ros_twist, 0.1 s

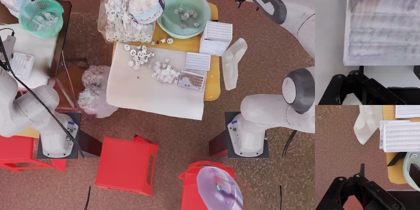R 454 -418 338, 2 -1 -100, 19 98 0, 74. L 363 791 -20, -2 -3 -100, -100 9 1, 80. Camera -246 -28 1251, 28 0 -96, -1 -100 0

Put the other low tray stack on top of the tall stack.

right_twist: {linear: {x: 0.001, y: 0.002, z: 0.004}, angular: {x: 0.00, y: 0.00, z: 0.00}}
right_gripper: {position: 0.074}
left_twist: {linear: {x: -0.007, y: -0.105, z: -0.002}, angular: {x: -0.03, y: 0.00, z: 0.01}}
left_gripper: {position: 0.080}
